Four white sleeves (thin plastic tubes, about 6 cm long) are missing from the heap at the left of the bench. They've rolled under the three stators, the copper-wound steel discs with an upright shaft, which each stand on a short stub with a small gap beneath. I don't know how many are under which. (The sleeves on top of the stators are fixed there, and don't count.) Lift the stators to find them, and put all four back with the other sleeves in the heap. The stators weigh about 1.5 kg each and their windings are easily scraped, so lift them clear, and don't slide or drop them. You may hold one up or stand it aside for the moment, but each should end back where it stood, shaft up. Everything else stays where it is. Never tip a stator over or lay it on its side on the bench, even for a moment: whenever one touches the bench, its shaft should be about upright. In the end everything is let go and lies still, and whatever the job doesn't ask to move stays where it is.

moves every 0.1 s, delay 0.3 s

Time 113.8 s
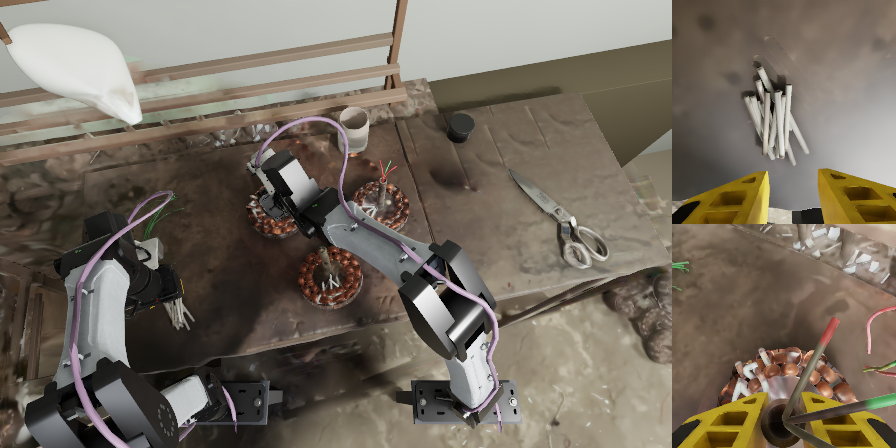C566 R465689352447566554571501570016 L418699297499600502593500536025

R491489510506500507490 L510483497497497498500
R495502505503500503490 L508487498498497499500
R500516500499500498490 L505490501
R503523498497500496490 L503494501
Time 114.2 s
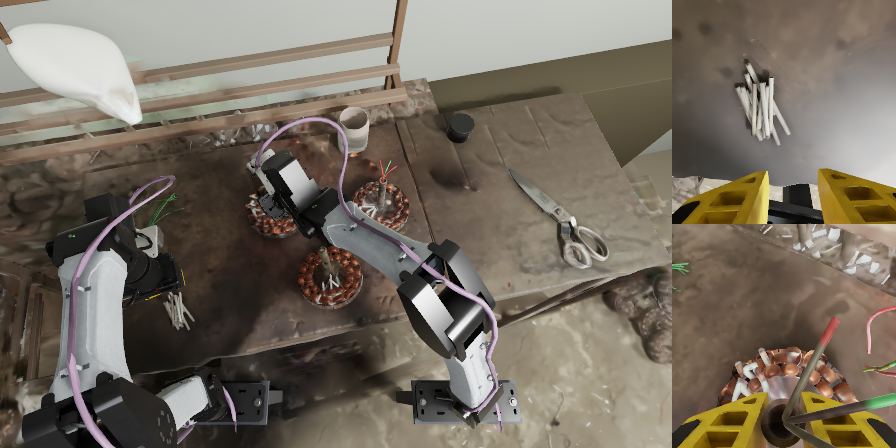C566 R465689352447565554571501570016 L421690298500600502593500536025

R510535492492500492490 L502494502
R515546487489500488490 L502495503
R519554483486500485490 L501495503
R519553483486500485490 L501496503
